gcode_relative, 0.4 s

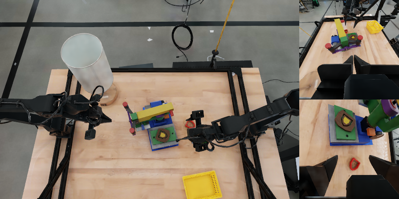R -4 -157 86, 30 51 -81, 91 10 40, 79. L -3 198 216, -1 -76 -65, -100 3 -1, 0. Camera -271 15 1049, 40 1 -92, 1 -100 -1

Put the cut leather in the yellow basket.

T1 G91 G1 X-11.3 Y17.9 Z13.2 A-8.4 B-4.9 C13.4 S79.2
